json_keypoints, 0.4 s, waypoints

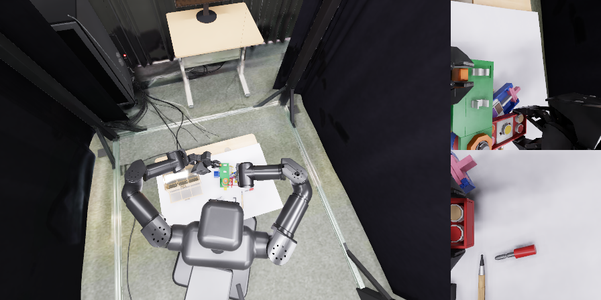R 342 -113 91, 0 0 -100, -100 -10 0, 52. L 435 47 129, 8 -84 -54, -100 -9 0, 16. Camera 66 -6 1294, 38 2 -92, 8 -100 2
{"right": {"points": [341.8, -113.0, 211.1, 377.9, -109.4, 91.2, 306.7, -116.4, 90.9]}, "left": {"points": [426.0, 147.2, 193.4, 417.6, 44.9, 128.7, 453.2, 48.2, 128.7]}}

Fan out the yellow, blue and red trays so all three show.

{"right": {"points": [340.7, -113.1, 210.6, 395.5, -107.2, 90.5, 285.4, -117.6, 90.7]}, "left": {"points": [425.5, 146.5, 195.0, 424.9, 46.0, 128.7, 444.8, 47.8, 128.7]}}
